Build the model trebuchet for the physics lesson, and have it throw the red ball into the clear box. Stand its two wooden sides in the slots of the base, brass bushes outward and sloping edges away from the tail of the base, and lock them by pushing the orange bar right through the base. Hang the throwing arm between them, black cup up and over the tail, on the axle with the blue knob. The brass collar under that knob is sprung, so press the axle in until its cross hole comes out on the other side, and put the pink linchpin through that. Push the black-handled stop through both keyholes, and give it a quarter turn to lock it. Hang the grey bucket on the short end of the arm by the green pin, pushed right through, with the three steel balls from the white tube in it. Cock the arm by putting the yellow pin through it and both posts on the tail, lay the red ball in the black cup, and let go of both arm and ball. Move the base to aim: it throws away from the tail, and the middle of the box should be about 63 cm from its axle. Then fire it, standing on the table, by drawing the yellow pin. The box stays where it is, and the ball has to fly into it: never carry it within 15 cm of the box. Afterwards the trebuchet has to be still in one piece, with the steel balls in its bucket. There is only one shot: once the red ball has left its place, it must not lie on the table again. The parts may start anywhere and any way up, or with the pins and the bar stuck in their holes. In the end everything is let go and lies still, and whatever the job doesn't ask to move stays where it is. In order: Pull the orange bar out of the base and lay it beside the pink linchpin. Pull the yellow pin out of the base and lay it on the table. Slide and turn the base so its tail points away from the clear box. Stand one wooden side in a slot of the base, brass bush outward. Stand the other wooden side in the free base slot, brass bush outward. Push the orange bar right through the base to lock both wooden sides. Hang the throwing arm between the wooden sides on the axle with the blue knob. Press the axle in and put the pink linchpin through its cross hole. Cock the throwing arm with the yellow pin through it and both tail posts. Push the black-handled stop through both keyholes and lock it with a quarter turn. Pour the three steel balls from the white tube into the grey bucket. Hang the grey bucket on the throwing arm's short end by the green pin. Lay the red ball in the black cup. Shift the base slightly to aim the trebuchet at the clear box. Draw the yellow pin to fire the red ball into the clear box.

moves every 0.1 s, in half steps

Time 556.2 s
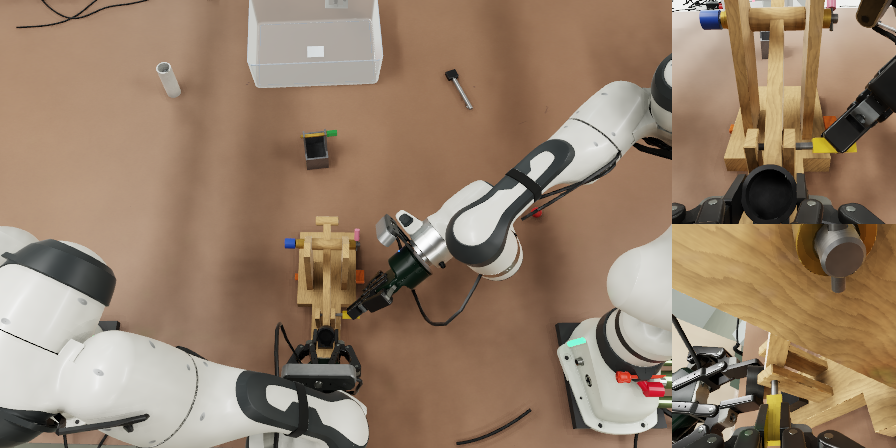C565 R506768325425543451504578563012e644687388 L494771317504550587600499497039e419646285

R494500501500494496490 L496502500
R494502501501498502490 L496502500
R494502501 L496502500
R494502501 L496502500
R494502501 L496502500
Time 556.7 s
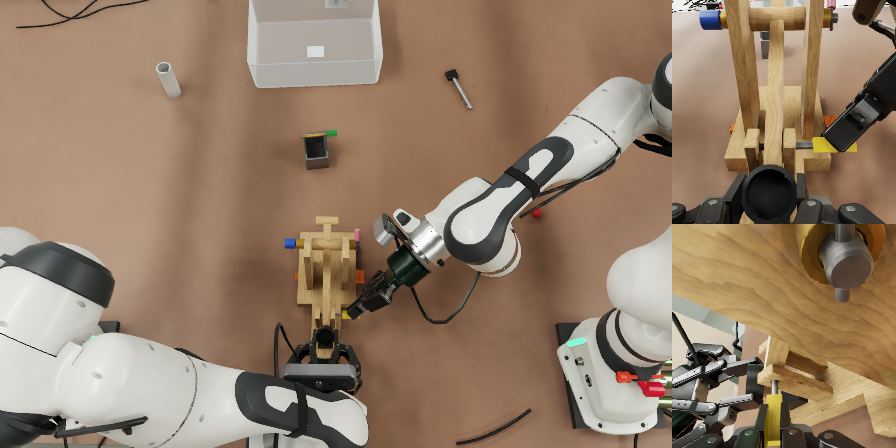C565 R506768325426544450503577563012e643685388 L494771317503550587600499497039e419646284

R494502501 L496502500
R494502501 L496502500
R494502501 L496502500
R494500501
R496500500
hold
